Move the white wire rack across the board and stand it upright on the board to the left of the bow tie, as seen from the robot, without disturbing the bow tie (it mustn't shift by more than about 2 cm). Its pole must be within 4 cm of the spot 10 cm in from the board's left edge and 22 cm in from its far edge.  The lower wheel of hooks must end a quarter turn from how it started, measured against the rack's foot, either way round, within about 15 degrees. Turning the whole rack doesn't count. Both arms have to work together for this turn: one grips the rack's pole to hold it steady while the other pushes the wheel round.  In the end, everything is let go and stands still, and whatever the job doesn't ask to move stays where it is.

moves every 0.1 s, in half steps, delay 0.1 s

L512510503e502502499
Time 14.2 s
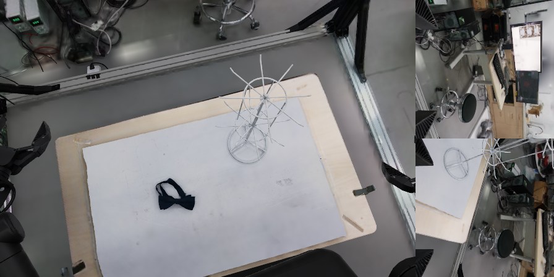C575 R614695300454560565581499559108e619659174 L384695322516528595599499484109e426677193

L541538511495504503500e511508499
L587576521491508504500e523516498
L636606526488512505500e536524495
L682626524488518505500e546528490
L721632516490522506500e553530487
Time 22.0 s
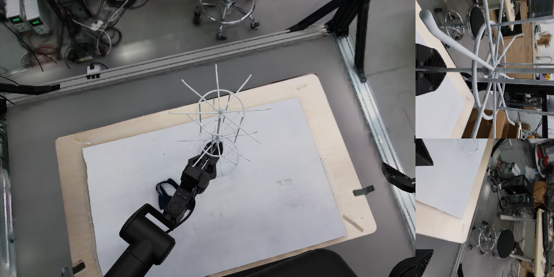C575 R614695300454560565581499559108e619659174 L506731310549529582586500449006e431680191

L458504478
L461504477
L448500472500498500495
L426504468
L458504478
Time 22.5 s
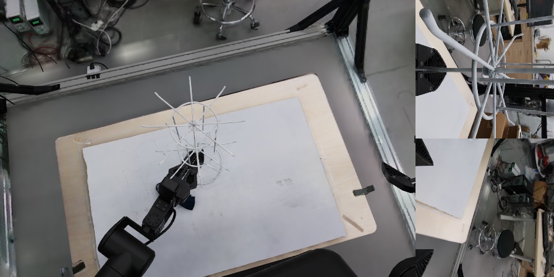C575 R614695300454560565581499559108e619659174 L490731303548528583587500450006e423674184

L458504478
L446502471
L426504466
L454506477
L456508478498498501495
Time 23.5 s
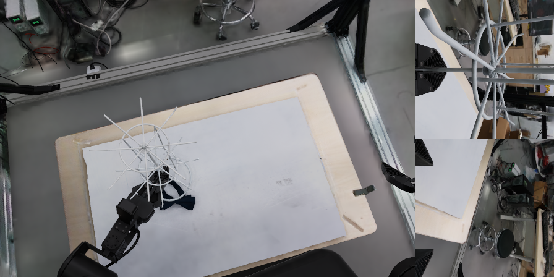C575 R614695300454560565581499559108e619659174 L468730291547528584587499451006e412662175

L424508465
L454506477
L452506477499498504495e494486484
L441502472e493482481
L424508465
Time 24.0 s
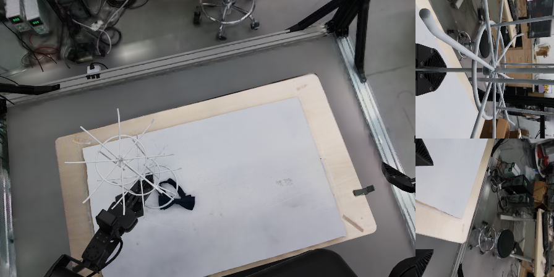C575 R614695300454560565581499559108e619659174 L454730284546528584588500452006e409657172

L452508477
L452508477498498501495
L442502470
L424506465499496502495
L452506477
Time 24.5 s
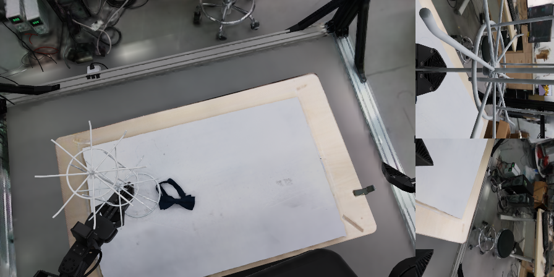C575 R614695300454560565581499559108e619659174 L442730279545528585588500453006e407653170

L458518478
L452522477
L457522482
L472526488
L479530492
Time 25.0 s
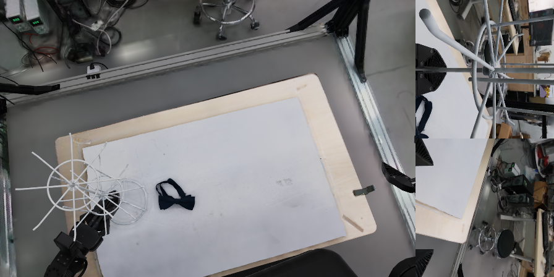C575 R614695300454560565581499559108e619659174 L433734273545528585588500453006e409654169

L477534492
L483522495
L488520497
L492518500
L494520498
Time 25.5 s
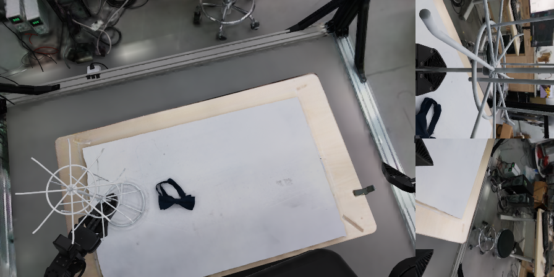C575 R614695300454560565581499559108e619659174 L430740272544529585589500454006e412660170

L494518498
L492518498
L492518498
L494516498
L496510499
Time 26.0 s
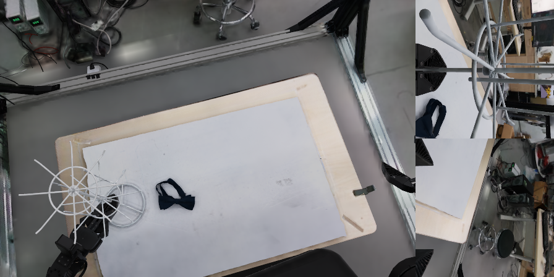C575 R614695300454560565581499559108e619659175 L430743272544529585589500454006e415663171

L496504499
L497502497
L497502497
L497502497
L497504497
L497504497
L496502499
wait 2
R496502501e499502502
R485506509501498504500e498510508
R468512518503498511500e494520515
R451518528504496518500e490530522
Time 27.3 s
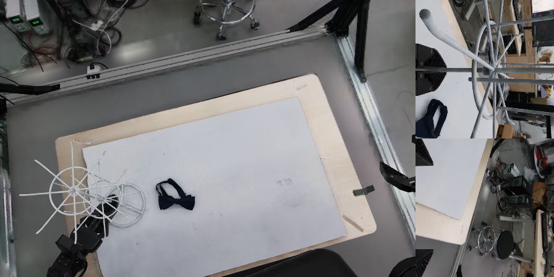C575 R611696301451558566581501559108e618661176 L429744272544529585589500454006e415664171

R432522536505494522500e487538532
R414524543506490524500e483544539
R392524550507488527500e479550548
R373520555506486531500e474554557
R355514556506482533500e472554565
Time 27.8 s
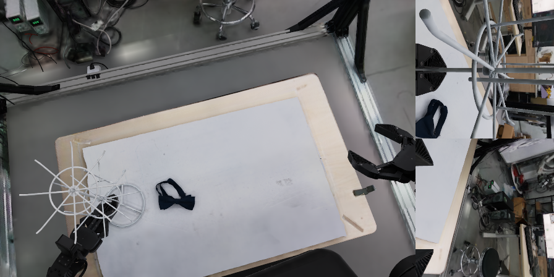C575 R591702310437544563575513565108e615670185 L429744272544529585589500454006e415664171

R336506556506480533500e468554572
R319498551508476531500e464550579
R304486545508472531500e460548587
R292478534507468529500e457542592
R285468521508466525500e456536596
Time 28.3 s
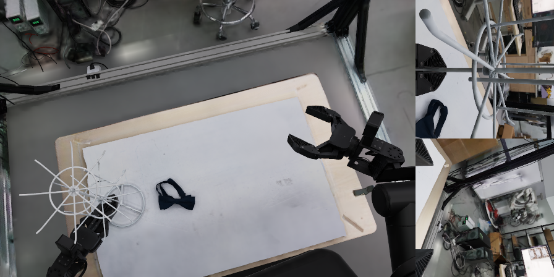C575 R548703322416521550554527579108e606682203 L429744272544529585589500454006e415664171

R281462506509464521500e453528597
R284458488510462517500e453520599
R288456470511460513500e453512599
R299460453512460507500e453504597
R315466440514460504500e454496595
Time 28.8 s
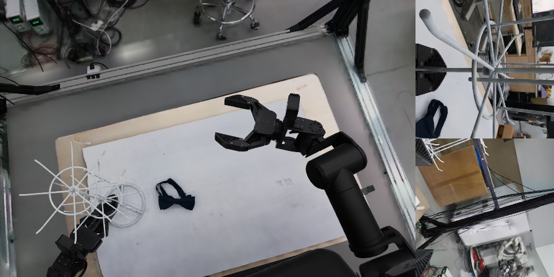C575 R490693318402504518519526595108e594687228 L429744272544529585589500454006e415664171

R333474428515460500500e455490591
R351486423516462496500e458484586
R372498422517464492500e462480581
R392510424518468488500e463476575
R411518429518472488500e468474566
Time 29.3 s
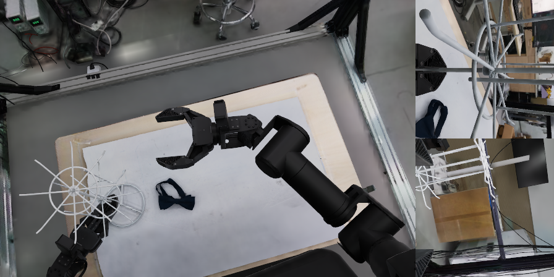C575 R455691299401508487488513598108e584684248 L429744272544529585589500454006e415664171

R430526436516474488500e472472559
R448532447516476486500e475472553
R462532457516480486500e479474546
R472530466513484489500e484478537
R480528476511488490500e486482527
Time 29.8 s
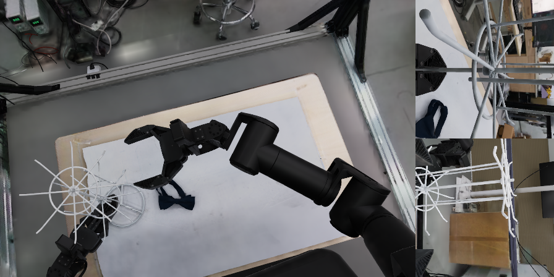C575 R442699286407521471471503596108e579678260 L429744272544529585589500454006e415664171

R488522484508492492500e490486520
R492512492507496496500e496492514
R497506497e498496506
hold
hold
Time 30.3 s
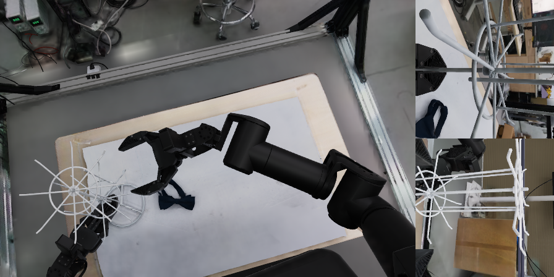C575 R440702284409526468467500594108e577676264 L429744272544529585589500454006e415664171

hold
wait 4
R490502497500500500460
R481504493500500500460
R476504488500500500460
R478504488500500500460
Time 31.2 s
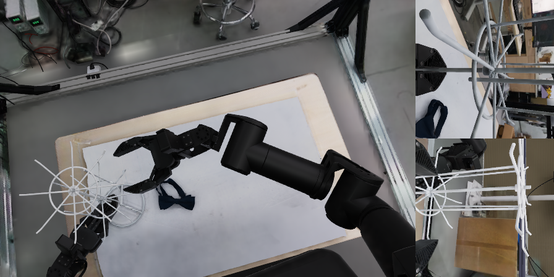C575 R438703283409526469468500595072e575675264 L429744272544529585589500454006e415664171

R482504491498500501460e489490511
R482502491498500501466e490488516
R489506495502498499479
R488502493500498500492
R488500493
